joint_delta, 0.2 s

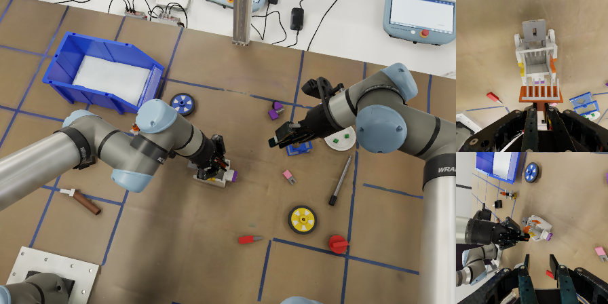R joints 79 -73 88 -78 -57 -45, 535 -193 250, -28 61 -74, 31 -67 -67, 38. L joints -110 -109 -108 -44 64 -103, 471 -60 143, -1 -47 -88, 99 -14 6, 12. Camera 256 -122 972, 30 7 -95, 22 -98 0

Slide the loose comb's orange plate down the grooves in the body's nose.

R500500500500500500501 L489485523498482427488
